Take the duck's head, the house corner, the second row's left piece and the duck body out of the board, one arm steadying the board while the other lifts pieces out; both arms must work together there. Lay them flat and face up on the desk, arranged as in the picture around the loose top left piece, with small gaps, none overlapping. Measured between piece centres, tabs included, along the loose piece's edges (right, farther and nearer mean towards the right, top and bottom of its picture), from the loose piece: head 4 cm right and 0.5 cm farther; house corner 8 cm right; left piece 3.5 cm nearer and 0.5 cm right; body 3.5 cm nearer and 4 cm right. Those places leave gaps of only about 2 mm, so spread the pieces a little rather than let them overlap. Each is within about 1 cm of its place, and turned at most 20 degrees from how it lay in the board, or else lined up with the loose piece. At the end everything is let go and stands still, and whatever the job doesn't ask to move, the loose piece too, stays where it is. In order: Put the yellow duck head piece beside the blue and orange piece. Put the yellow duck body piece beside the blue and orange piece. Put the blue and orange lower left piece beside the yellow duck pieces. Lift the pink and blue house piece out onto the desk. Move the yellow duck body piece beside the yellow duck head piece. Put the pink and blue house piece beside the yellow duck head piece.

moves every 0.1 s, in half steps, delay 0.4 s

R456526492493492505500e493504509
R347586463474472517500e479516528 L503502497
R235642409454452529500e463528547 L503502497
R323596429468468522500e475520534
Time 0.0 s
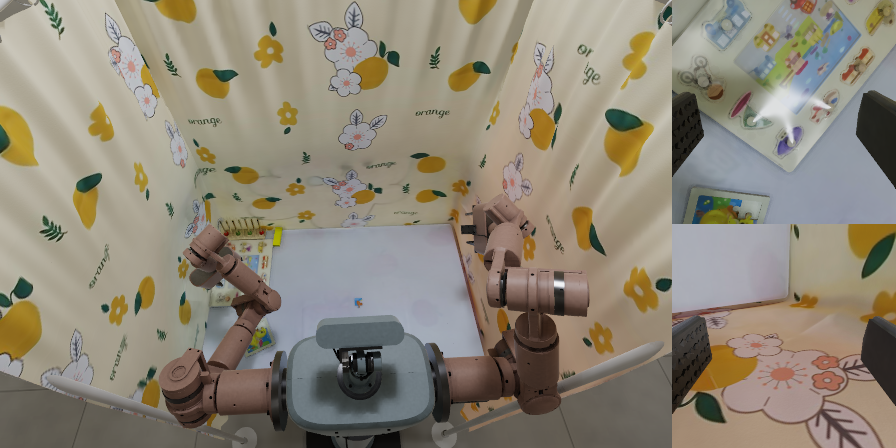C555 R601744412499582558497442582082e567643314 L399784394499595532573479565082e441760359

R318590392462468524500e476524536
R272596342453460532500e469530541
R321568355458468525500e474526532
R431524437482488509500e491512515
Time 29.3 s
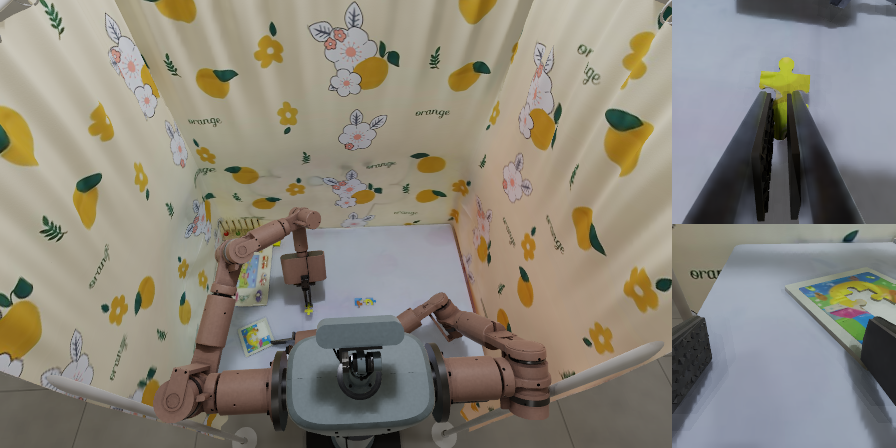C555 R435817332405531502502500600082e576776361 L469808376510579439401500484006e419717376

L556522531499460498500
L544530523499468498500
L525532514500480500500
L510528504500490500500
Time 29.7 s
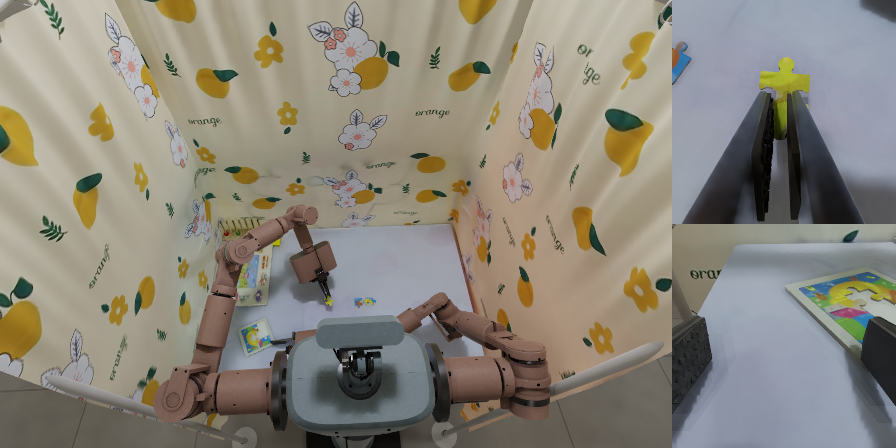C555 R435817332405531502502500600082e576776361 L485809385532579448415500447006e418719376

L503522501
L500516500
L499510498
L499506498
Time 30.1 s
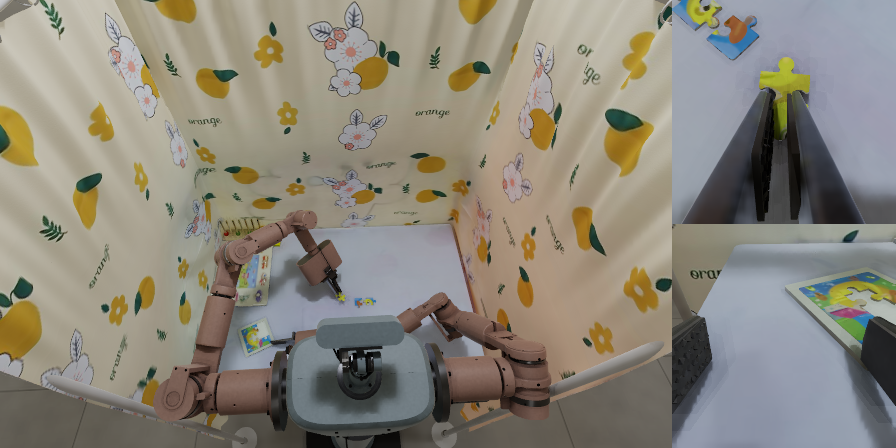C555 R435817332405531502502500600082e576776361 L493814389543579455427501432006e417720376

L498502501500500500514
L500500500500500500510
hold
hold
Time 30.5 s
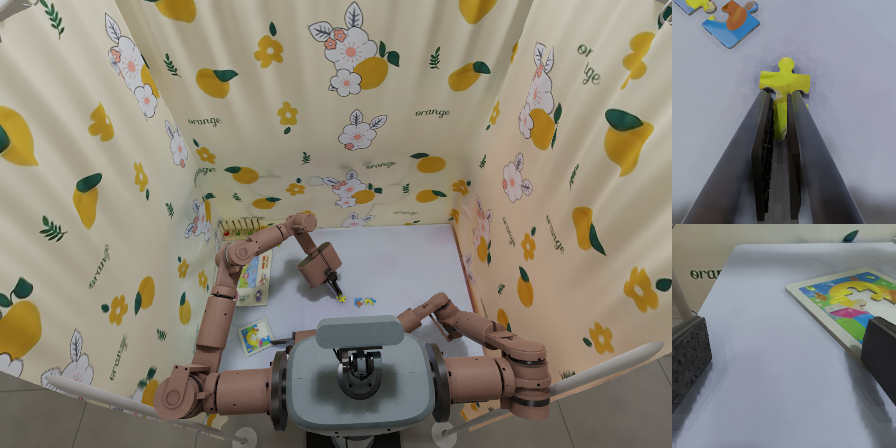C555 R435817332405531502502500600082e576776361 L494818389544578456429500430006e417723376

hold
hold
hold
hold
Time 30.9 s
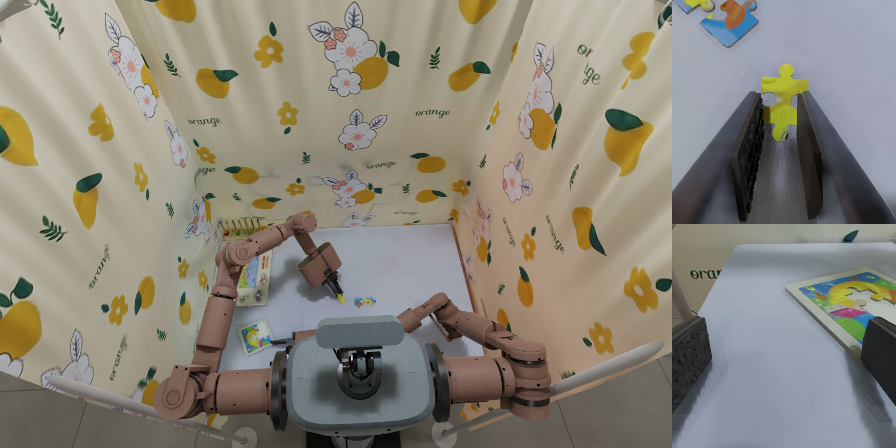C555 R435817332405531502502500600082e576776361 L494818389544578456429500430017e417723376

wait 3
L500492500
L500484500
L500478500500500500494
L499476503500500500494
L499484503
L500494500
hold
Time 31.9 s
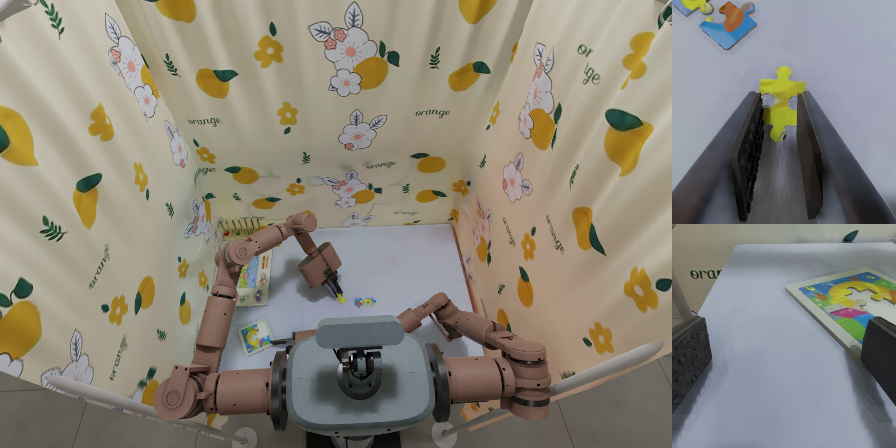C555 R435817332405531502502500600082e576776361 L493817389543579456429499430015e417722376

hold
L493502499502502499500e496494500
L475504491504510500500e491480499
L450506483508518503500e487464499
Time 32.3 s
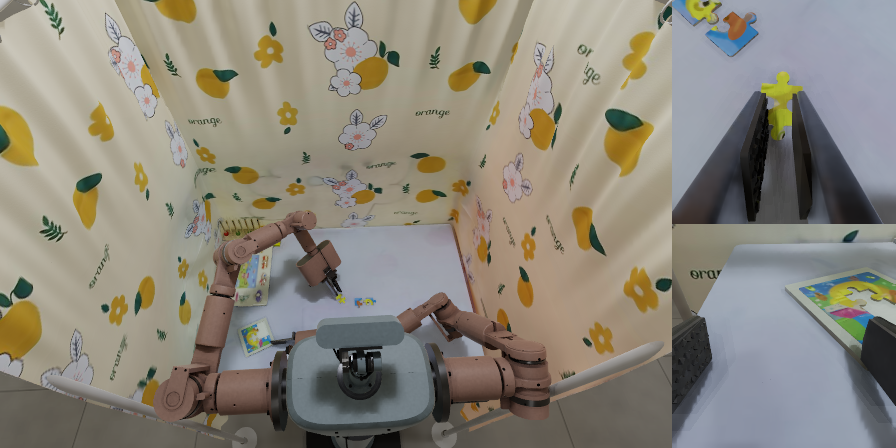C555 R435817332405531502502500600082e576776361 L493814389543579456429499430012e417720376

L423510475509522505500e480448497
L398510466509526505500e472436494
L376508459509528507500e468426489
L361502450507528506500e467418483
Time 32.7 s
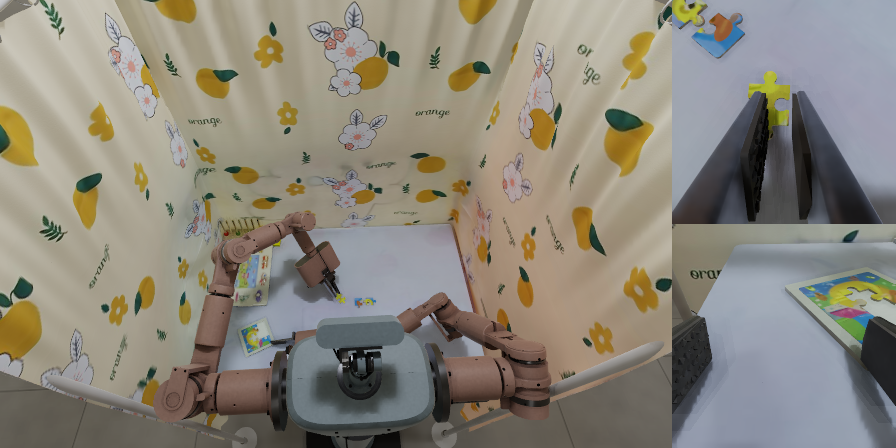C555 R435817332405531502502500600082e576776361 L490815387541580455425501434011e415717376

L352494443502524506500e468416479
L348486434500518506500e467416472
L359480428500514504500e468418468
L372474424499510503500e471426466
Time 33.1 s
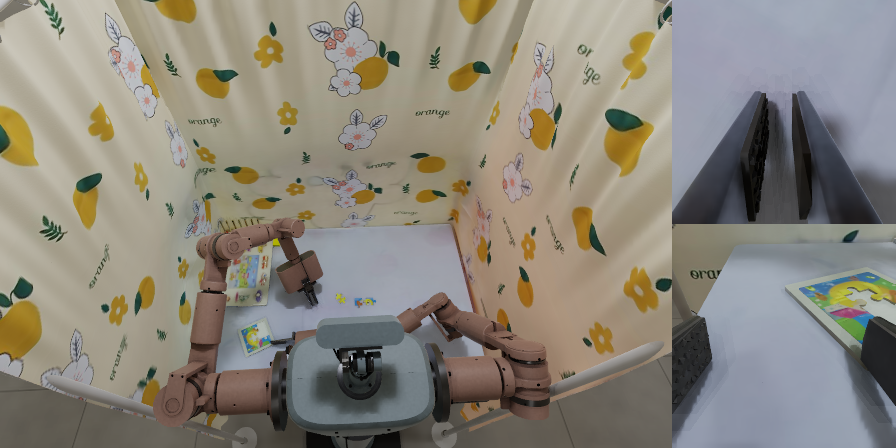C555 R435817332405531502502500600082e576776361 L467817379528584453412502452011e410704374

L391470428498506501500e476434467
L414472436e481446469
L441478450498500501500e486460476
L466486470e490478487
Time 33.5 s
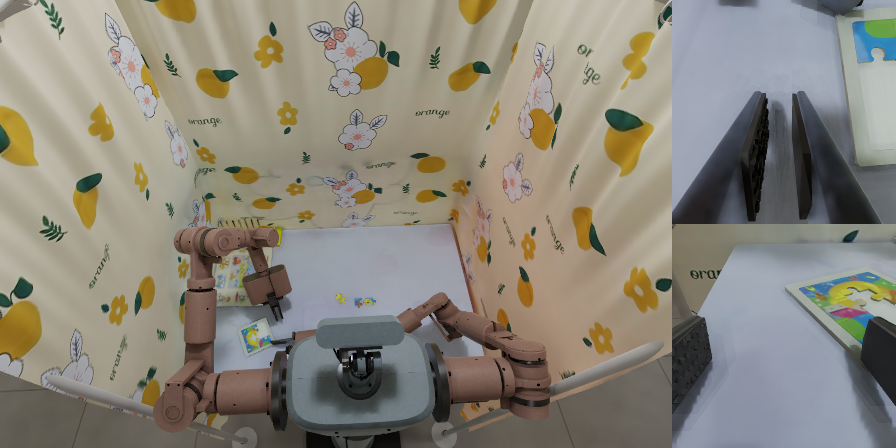C555 R435817332405531502502500600082e576776361 L437815364518584450406500466011e404687369

L487494488e495490493
hold
hold
hold
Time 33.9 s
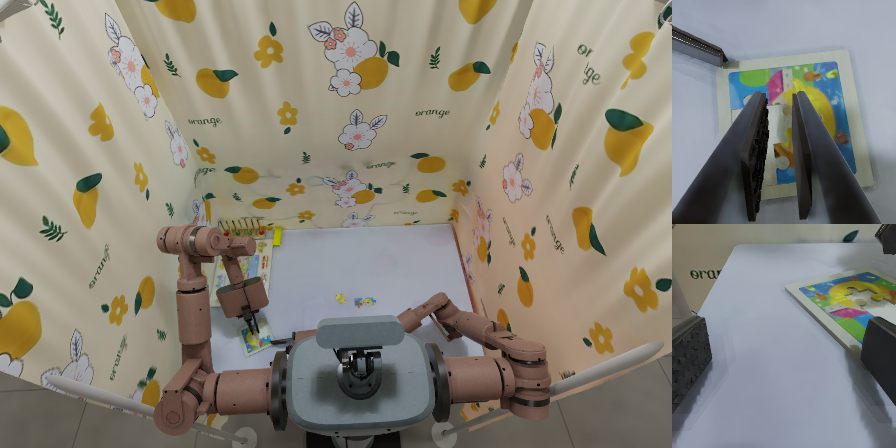C555 R435817332405531502502500600082e576776361 L421810351517584448405499468011e400677363

hold
L500508500
L500516500501502497500
L502526499e476522510
L502532499e475530512
L500526500
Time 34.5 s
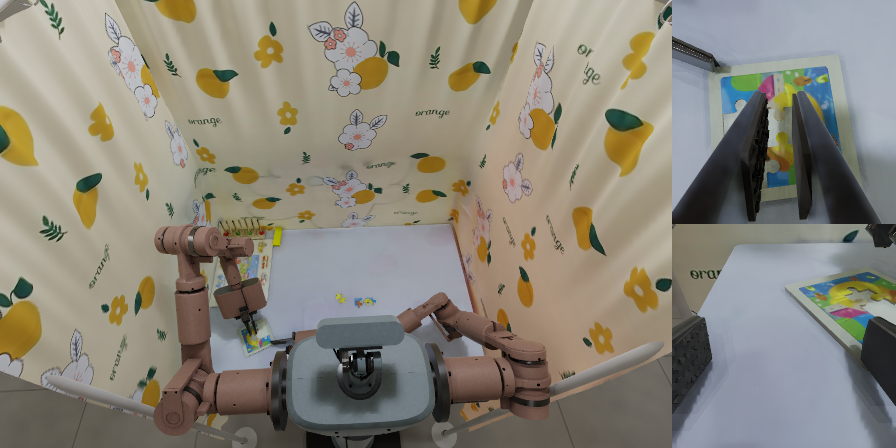C555 R435817332405531502502500600082e576776361 L420809351517584448405500468011e399677363

L500518500
L500512500
L500508500
L500504500e485506500
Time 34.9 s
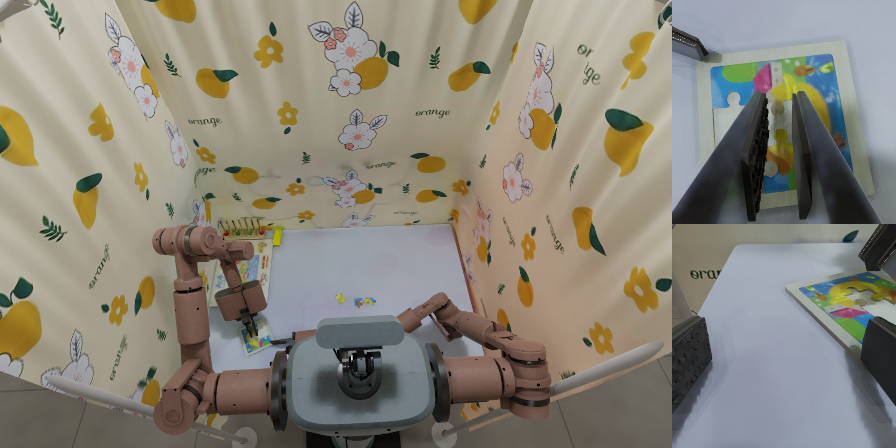C555 R435817332405531502502500600082e576776361 L419814351517584449405500469011e396680364

Le485504500
hold
hold
hold
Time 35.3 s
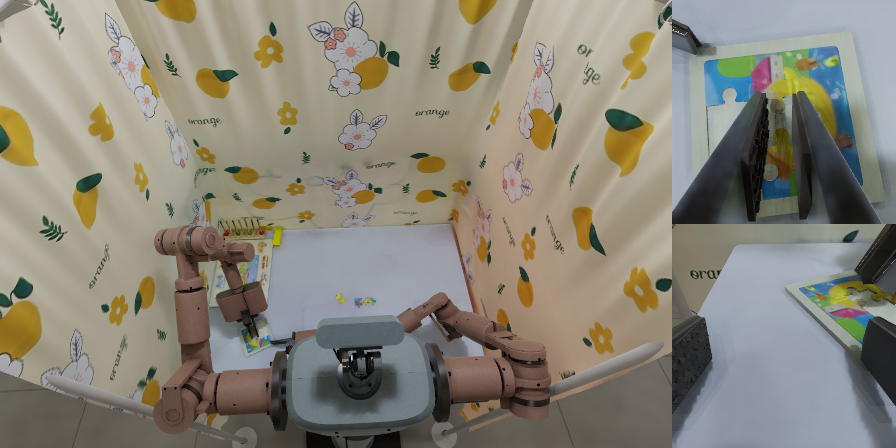C555 R435817332405531502502500600082e576776361 L419817351518584449405500468011e396682366

L501502497
L503506497
L501506497
L499506498
hold
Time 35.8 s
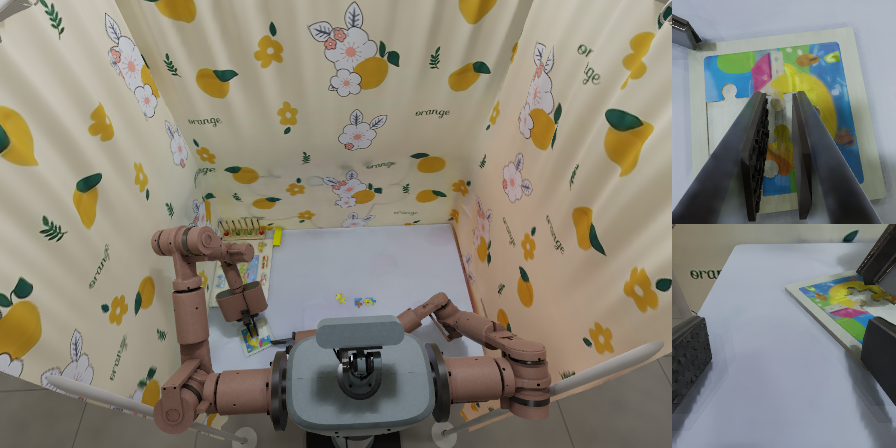C555 R435817332405531502502500600082e576776361 L419817351518584449405501468011e394683365

hold
hold
hold
L501502504
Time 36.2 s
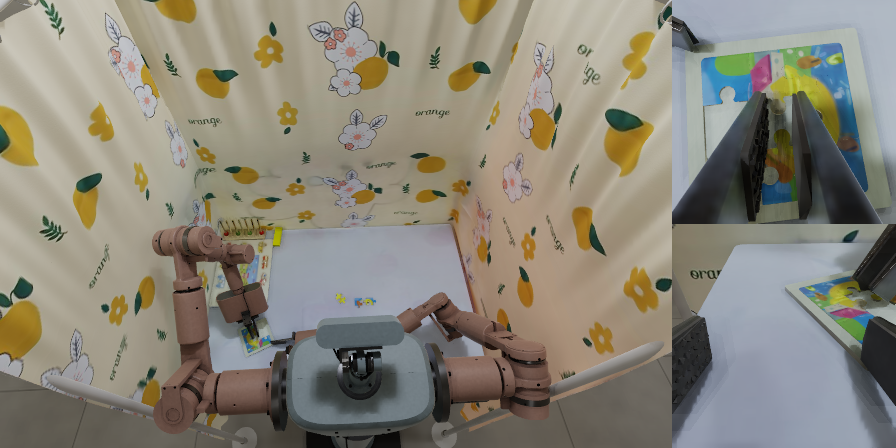C555 R435817332405531502502500600082e576776361 L420818350518584449405501468011e394684366

L502506506
L501508502
L500506500
hold
Le488502498
Le488502498
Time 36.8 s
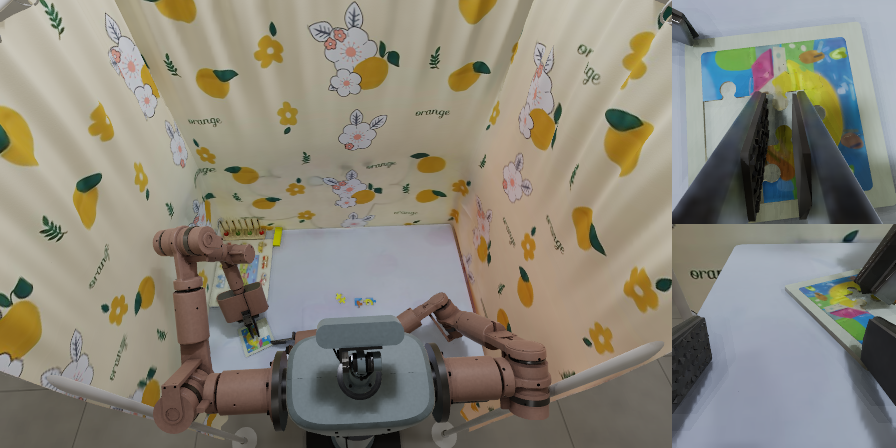C555 R435817332405531502502500600082e576776361 L420819351518584449405501468011e394684366

hold
hold
hold
L500502500
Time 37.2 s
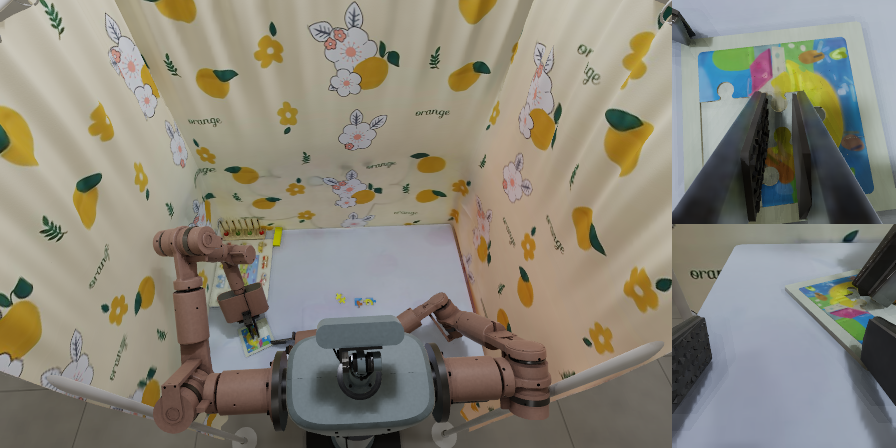C555 R435817332405531502502500600082e576776361 L420819351518584448405500468011e393685366

hold
L500502500500500500495
L500502500500500500495
L500502500500500500495
L501502502502500499495
L501500502502500499495
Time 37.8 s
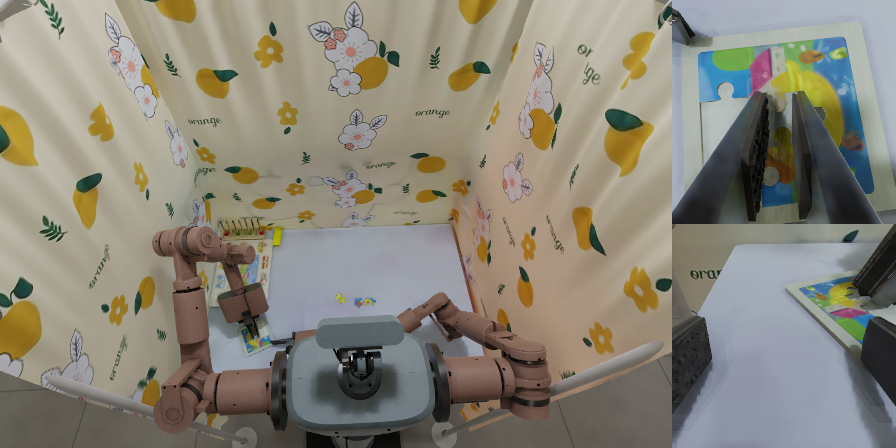C555 R435817332405531502502500600082e576776361 L420819351517584448405500468009e393685366

L501500502500500500495
L501502502500500500506
hold
hold
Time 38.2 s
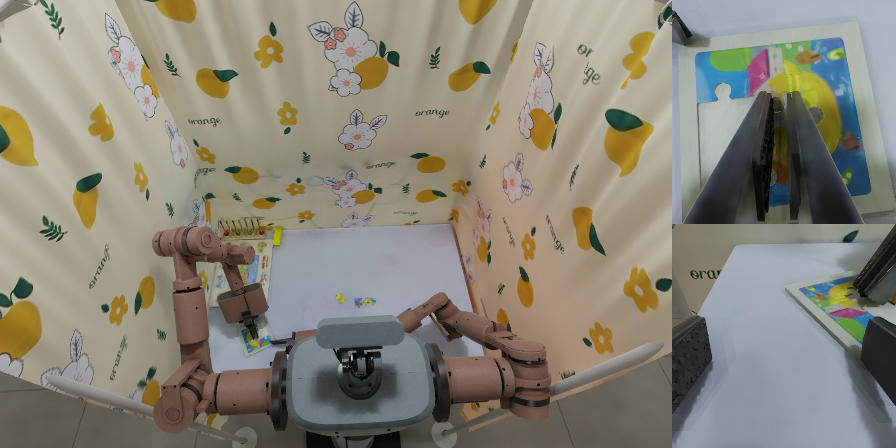C555 R435817332405531502502500600082e576776361 L420819350517584448405500468006e393685366

hold
hold
L502490499
L503478501500498500500
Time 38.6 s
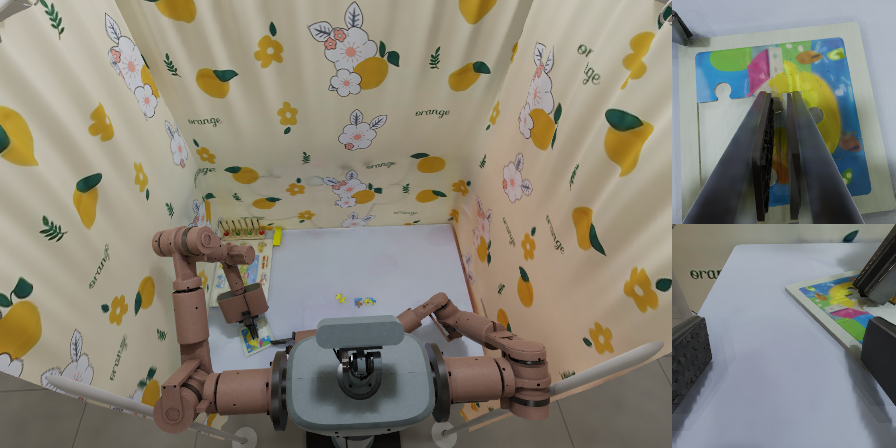C555 R435817332405531502502500600082e576776361 L420819351517584448405500468006e393685366

L514456503500494500500
L523438504500490500500
L559442513497480499500
L593452523497470497500
L611474524497466497500
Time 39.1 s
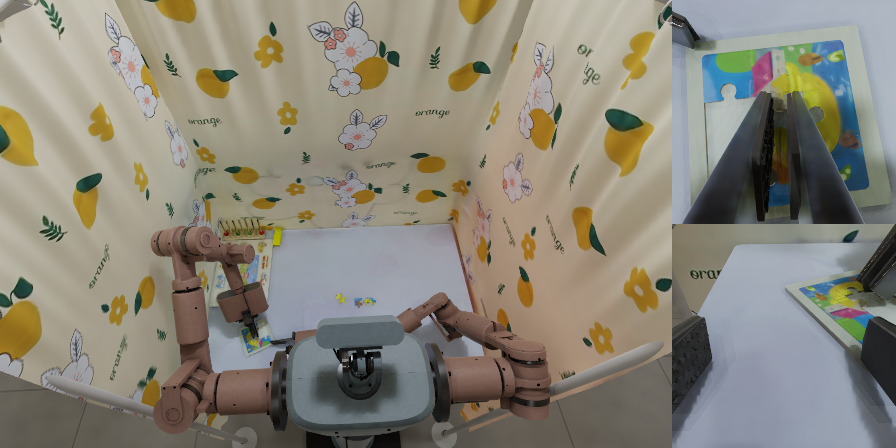C555 R435817332405531502502500600082e576776361 L420818351518584449405501468006e393684366

L619492523495464498500
L621498522495462498500
L621500522497464497500
L621500522496464495500
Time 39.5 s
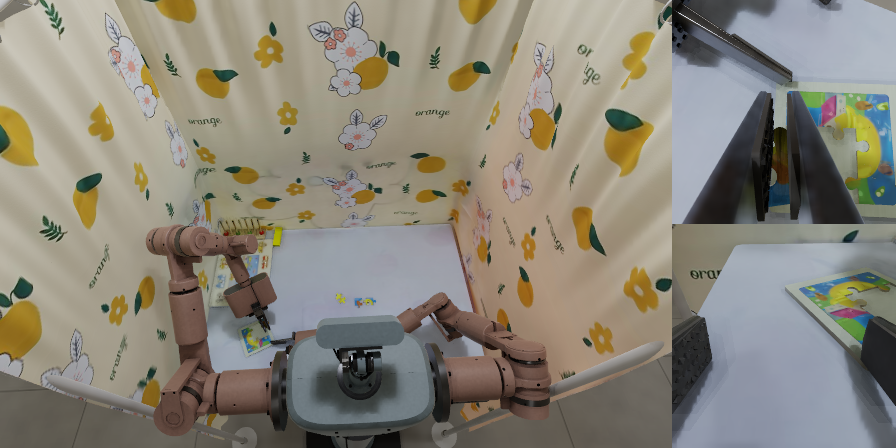C555 R435817332405531502502500600082e576776361 L435806354528582451413501451006e396677362

L621500522496462495500
L620500520496464495500
L620500520496464495500
L620500520499464496500
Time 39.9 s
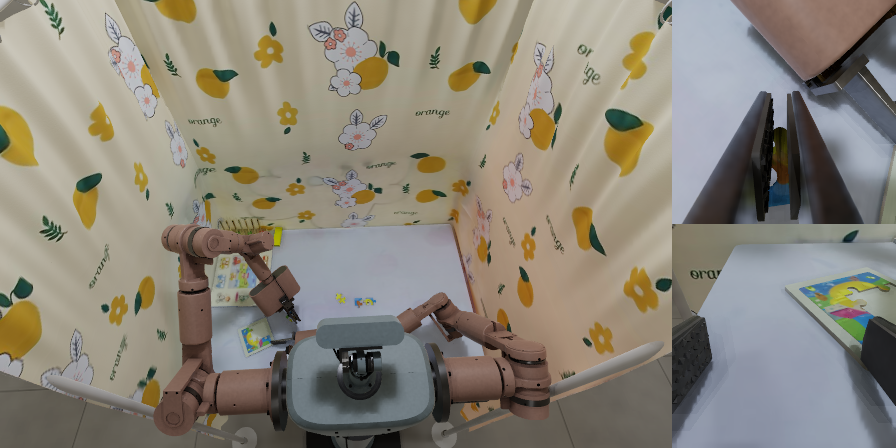C555 R435817332405531502502500600082e576776361 L461805360543580459431501428006e404677364

L621500522499464496500
L620502520498464494500
L620506519498464494500
L596522513499470496500
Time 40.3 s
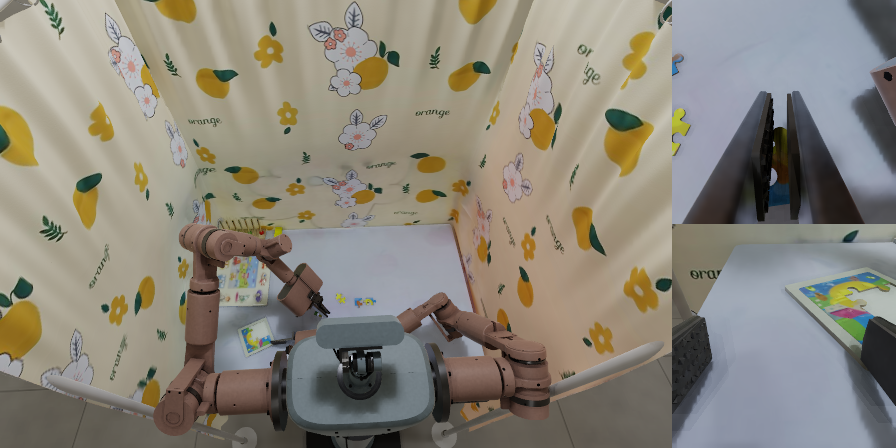C555 R435817332405531502502500600082e576776361 L487805365556578472454501411006e413679365

L573536509499478496500
L542536502497488497500
L519534499499494498500
L507524497
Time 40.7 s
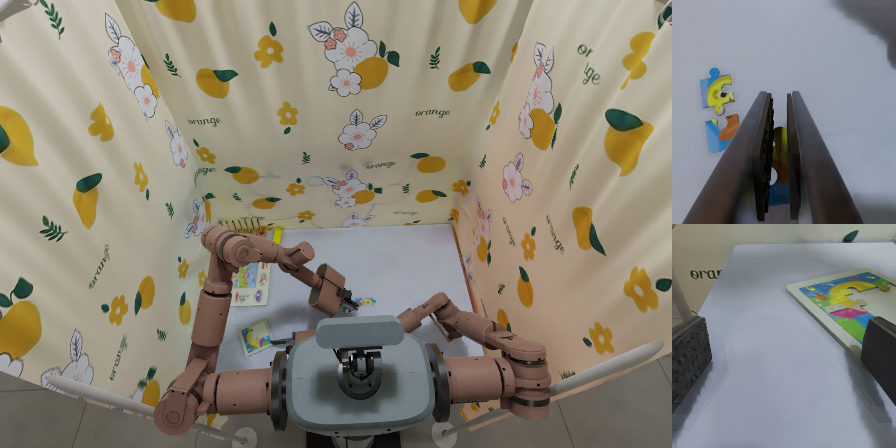C555 R435817332405531502502500600082e576776361 L511806371565575488480501402006e424682366

L502516495
L501510497
L500506500
hold
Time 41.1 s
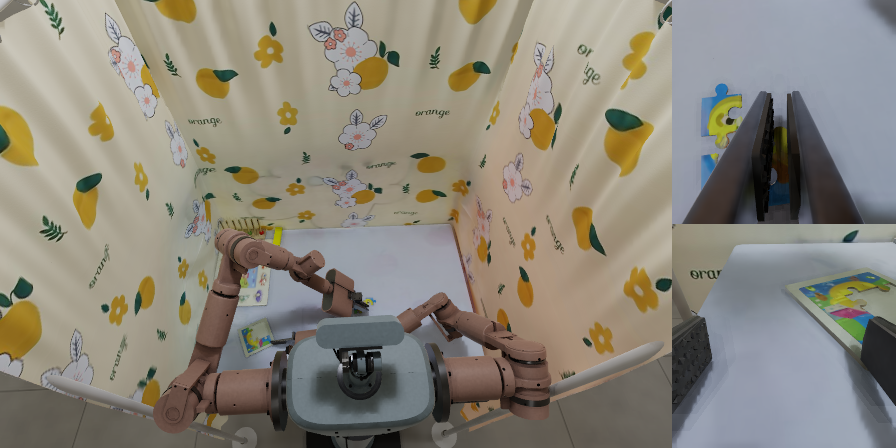C555 R435817332405531502502500600082e576776361 L519813372566574494489501401006e429690369

hold
hold
hold
L502504499
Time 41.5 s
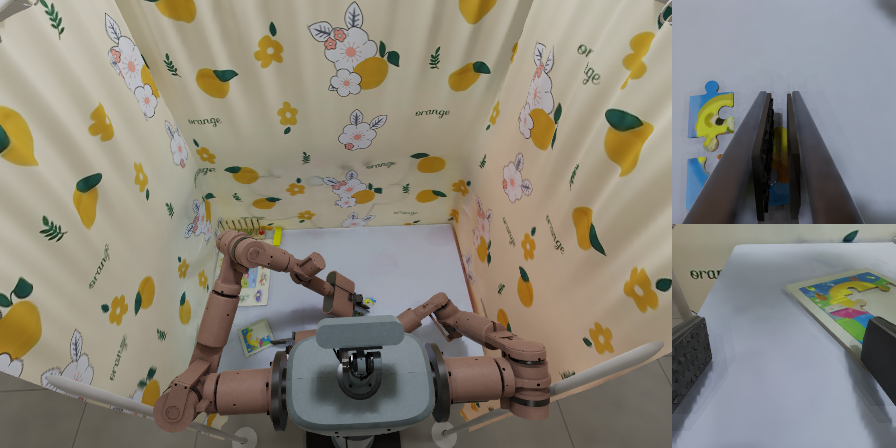C555 R435817332405531502502500600082e576776361 L519815372567574493490501401006e429693370

L502510499498500501500
L500510500
L499510498
L499508498
L500506500
hold
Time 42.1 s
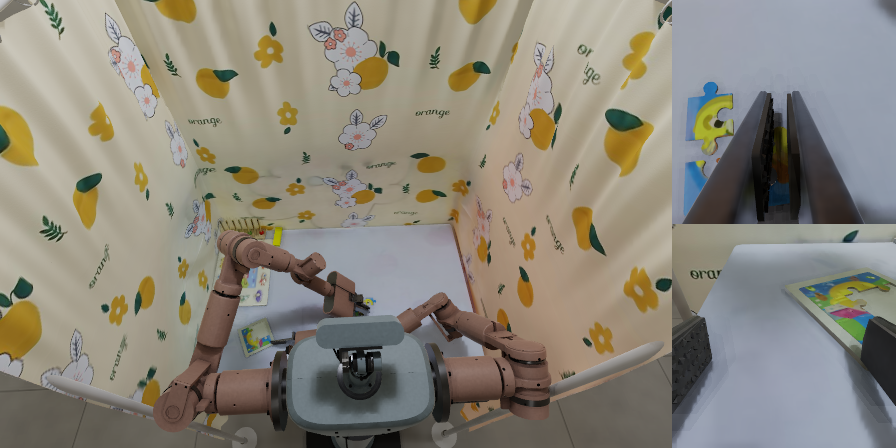C555 R435817332405531502502500600082e576776361 L520816372567574493489500401006e429694370

hold
hold
hold
L501502497500500500490
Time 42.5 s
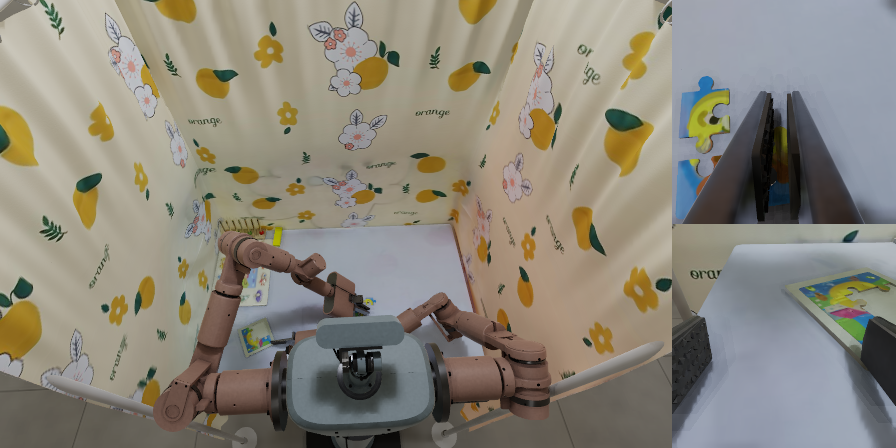C555 R435817332405531502502500600082e576776361 L520817372567574493490500401006e429695370

L501504497
L500504500500502500514
L500502500500500500511
hold
hold
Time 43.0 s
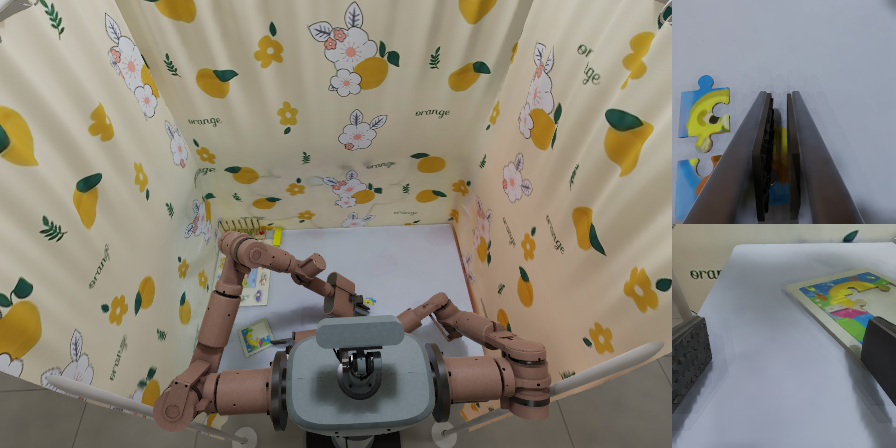C555 R435817332405531502502500600082e576776361 L520818372567574493490500401006e429695370

hold
hold
L498486501
L498472501
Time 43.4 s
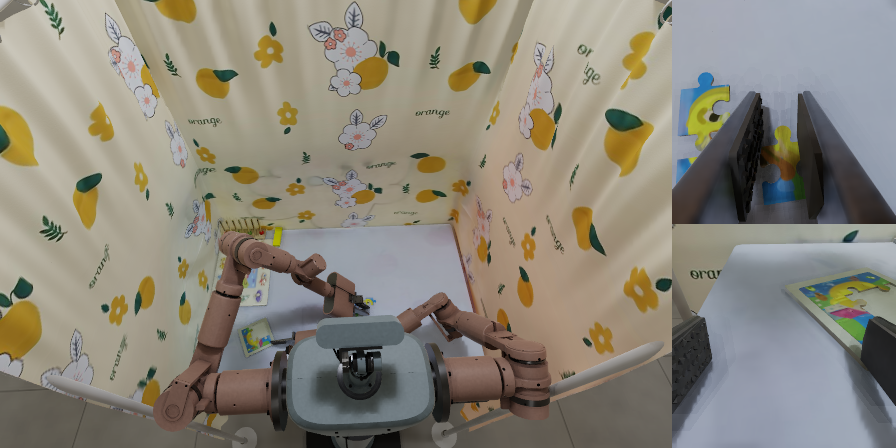C555 R435817332405531502502500600082e576776361 L520818372567574493489500401017e429695370

L485452500501506502500
L471436497501512502500
L431446495502520506500
L396460492504528509500
L378478491504532509500
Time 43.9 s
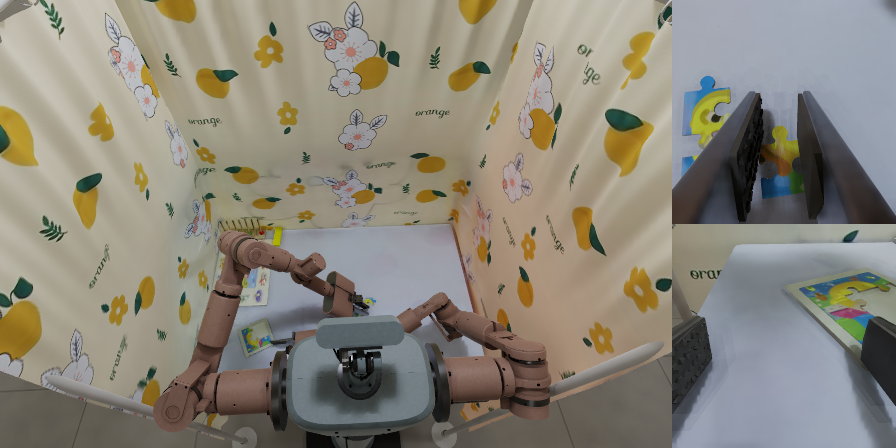C555 R435817332405531502502500600082e576776361 L519815371566575492488500401017e429692369

L375492490504532509500e432480497
L374498488504532509500e430486498
L374498488506532509500
L374498488506532509500
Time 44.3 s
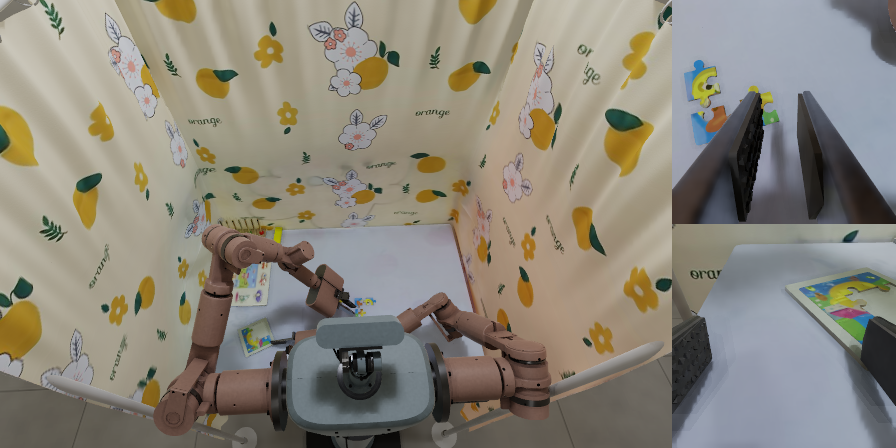C555 R435817332405531502502500600082e576776361 L503805368560578481471500404017e423680365

L374498488506532509500
L374498486506532509500
L372498487506532509500
L372500487507532508500
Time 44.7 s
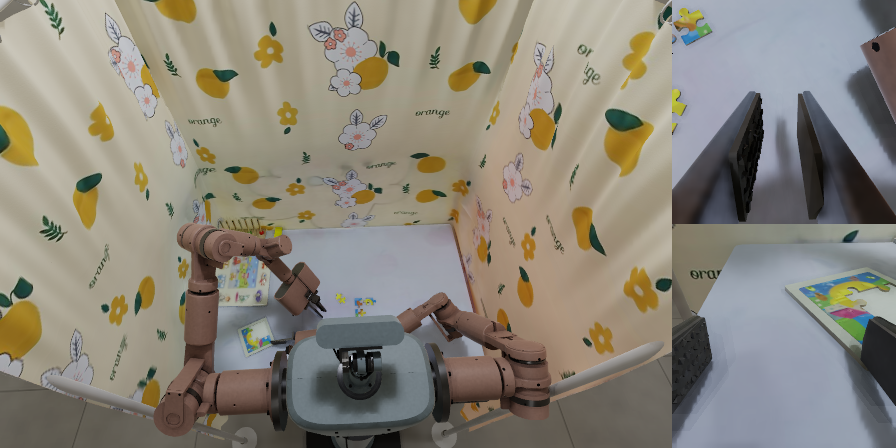C555 R435817332405531502502500600082e576776361 L476805365548582470447500415017e411676364

L374500488507532508500
L374500486507532506500
L374504486509532505500
L397520490508526503500e475498493
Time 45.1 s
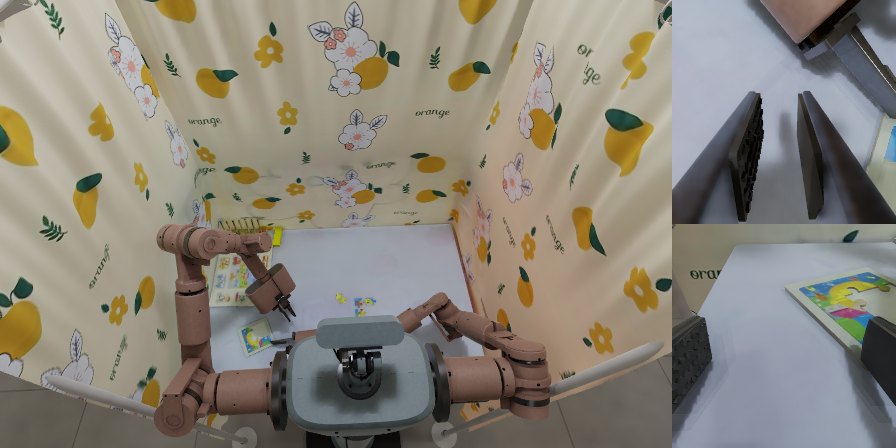C555 R435817332405531502502500600082e576776361 L449805362535586463427500431017e401673361

L419536492506520504500e488512503
L452540493503510503500
L481536495
L495526498
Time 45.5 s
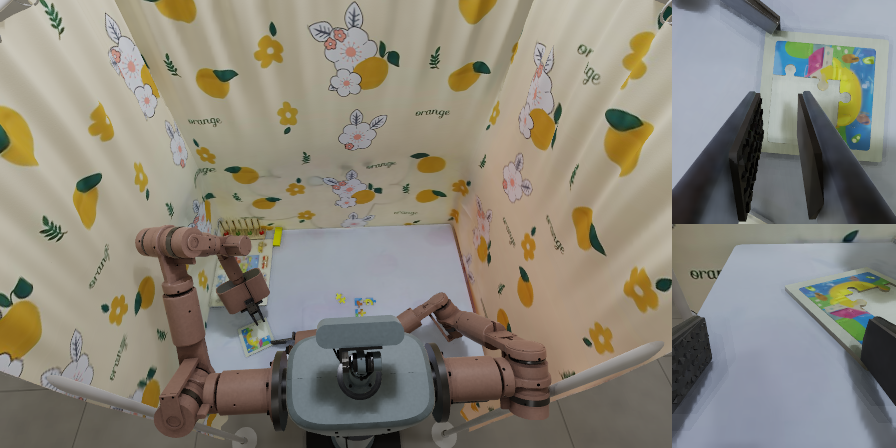C555 R435817332405531502502500600082e576776361 L422806359521590462412501452017e393671358

L499518498500502500500e513512510
L500512500e514506507
L500508500
L500504500
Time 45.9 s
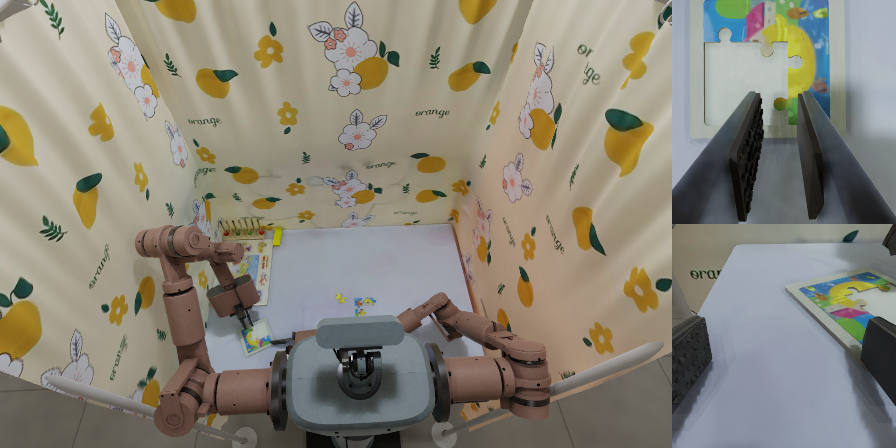C555 R435817332405531502502500600082e576776361 L414813358517591463409500458017e391674359

hold
hold
hold
R500490500500498500500 L499506503501498502500
